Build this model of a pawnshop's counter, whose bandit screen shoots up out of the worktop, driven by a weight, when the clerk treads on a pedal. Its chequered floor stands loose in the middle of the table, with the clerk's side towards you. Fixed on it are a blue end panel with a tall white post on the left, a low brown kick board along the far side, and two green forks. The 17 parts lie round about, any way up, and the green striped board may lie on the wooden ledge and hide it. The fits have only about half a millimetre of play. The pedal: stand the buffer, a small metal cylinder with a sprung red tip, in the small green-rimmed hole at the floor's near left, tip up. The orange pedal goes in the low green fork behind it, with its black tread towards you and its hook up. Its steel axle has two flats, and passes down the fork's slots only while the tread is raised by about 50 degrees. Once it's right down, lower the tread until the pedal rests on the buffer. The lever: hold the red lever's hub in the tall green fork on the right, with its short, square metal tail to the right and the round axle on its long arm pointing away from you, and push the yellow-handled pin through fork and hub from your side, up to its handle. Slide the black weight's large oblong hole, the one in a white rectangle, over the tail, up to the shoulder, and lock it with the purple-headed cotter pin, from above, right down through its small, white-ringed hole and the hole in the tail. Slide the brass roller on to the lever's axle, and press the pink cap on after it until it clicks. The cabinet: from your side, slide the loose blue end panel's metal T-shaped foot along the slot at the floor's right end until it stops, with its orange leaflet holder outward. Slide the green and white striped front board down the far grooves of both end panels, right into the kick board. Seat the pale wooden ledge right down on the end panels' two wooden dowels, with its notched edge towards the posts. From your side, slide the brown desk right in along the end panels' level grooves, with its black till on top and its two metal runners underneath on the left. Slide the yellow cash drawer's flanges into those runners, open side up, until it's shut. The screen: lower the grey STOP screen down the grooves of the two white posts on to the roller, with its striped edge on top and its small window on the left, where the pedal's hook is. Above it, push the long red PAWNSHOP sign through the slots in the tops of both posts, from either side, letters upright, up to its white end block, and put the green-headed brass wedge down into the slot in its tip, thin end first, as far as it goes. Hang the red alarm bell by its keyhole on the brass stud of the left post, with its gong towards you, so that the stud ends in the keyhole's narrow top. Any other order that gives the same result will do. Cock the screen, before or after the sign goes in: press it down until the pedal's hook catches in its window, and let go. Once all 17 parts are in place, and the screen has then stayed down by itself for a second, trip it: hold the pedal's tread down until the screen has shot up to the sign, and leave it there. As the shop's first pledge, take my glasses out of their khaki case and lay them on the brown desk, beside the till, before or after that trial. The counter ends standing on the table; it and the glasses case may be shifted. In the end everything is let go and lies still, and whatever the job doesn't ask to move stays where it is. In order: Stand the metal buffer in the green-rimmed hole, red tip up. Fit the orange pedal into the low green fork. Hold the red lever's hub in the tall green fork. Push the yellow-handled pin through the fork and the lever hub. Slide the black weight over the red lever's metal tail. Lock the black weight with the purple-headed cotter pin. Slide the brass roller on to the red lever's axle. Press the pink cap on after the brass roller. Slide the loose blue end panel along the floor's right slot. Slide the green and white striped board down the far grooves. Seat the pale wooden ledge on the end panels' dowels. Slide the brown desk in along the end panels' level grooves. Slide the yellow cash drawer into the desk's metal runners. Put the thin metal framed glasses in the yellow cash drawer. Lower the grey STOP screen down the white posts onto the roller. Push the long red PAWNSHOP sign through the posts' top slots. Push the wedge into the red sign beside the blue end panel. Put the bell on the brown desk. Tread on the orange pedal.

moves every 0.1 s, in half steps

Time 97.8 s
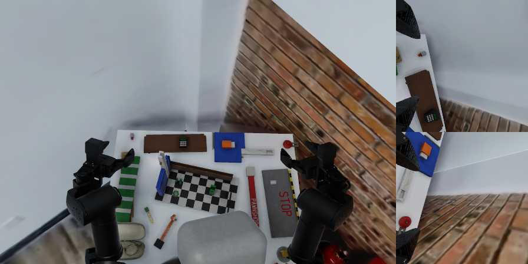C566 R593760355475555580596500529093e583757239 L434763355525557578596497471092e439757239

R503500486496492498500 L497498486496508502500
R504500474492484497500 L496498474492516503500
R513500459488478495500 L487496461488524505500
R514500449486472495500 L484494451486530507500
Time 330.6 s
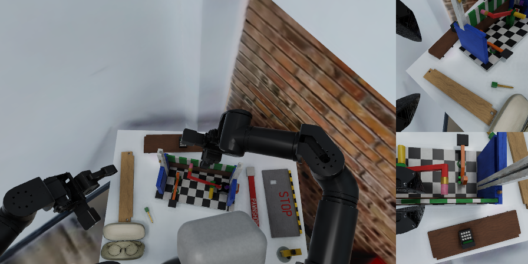C566 R509782341475597503517501599020e583674304 L427760320530586541425548454085e382669221

R508446503
R508446503504500502500e522480492
R514438497504500500500e527474488
R510422503506498502500
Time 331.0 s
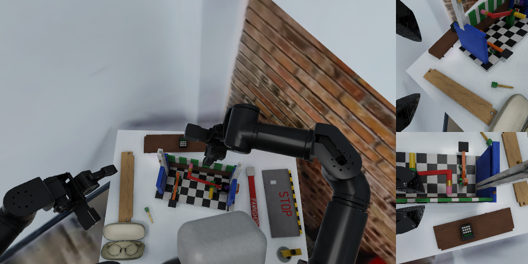C566 R512770341475597505517500599020e588669302 L427760320530586541425548454085e382669221

R502448504
R506450502504500502500
R510438497504500500500
R510420503508500501500
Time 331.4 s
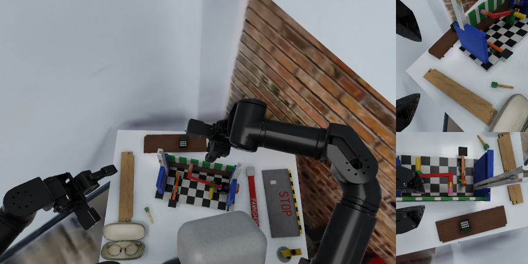C566 R514757341474596508517497599020e591661299 L427760320530586541425548454085e382669221

R506444502
R508446501
R510436497504498500500
R508420501508498501500
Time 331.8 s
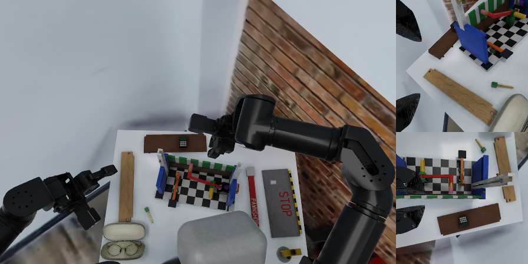C566 R515745341474596510516494599020e594655296 L427760320530586541425548454085e382669221

R506446500
R514450499504500500500
R526444494506500500500
R526436496508500501500
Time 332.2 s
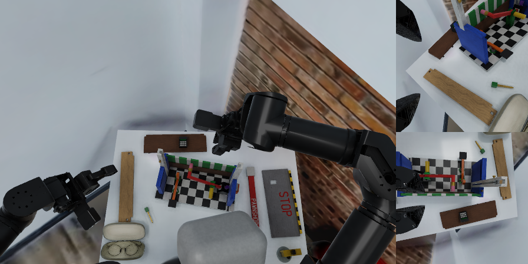C566 R519734340473595514516490598020e599650291 L427760320530586541425548454085e382669221

R541452489506500502500
R557464484506500500500
R555472488506500500500
R557482486506500500500 L500512502498504504486
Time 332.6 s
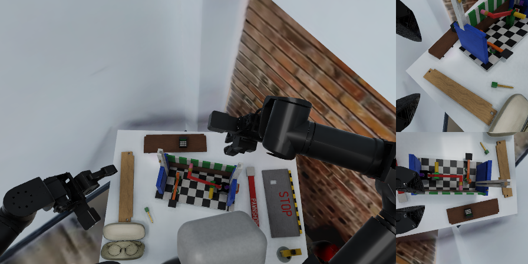C566 R529727337473595517516487598020e609648284 L427760320530586541425547455084e382670222

R567492483506500500500 L502522502494508506486
R575496480506500500500 L506526504494510506489
R549498486 L504516506496506504495
R547496487504500500500 L504524506494510506500
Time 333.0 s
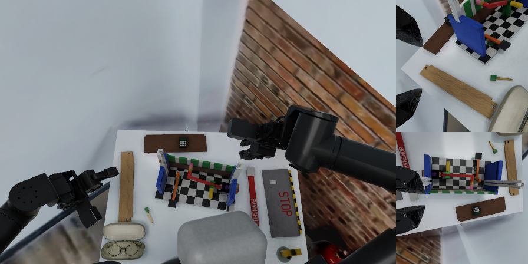C566 R541726334472594521516483597020e620650276 L427765321528589536420542457071e381673226

R561496483 L505534508493514511500
R573496483506500500500 L509542509491516513500
R547498489 L509528507494510506500
R547500487504500502500 L509530507494510506500
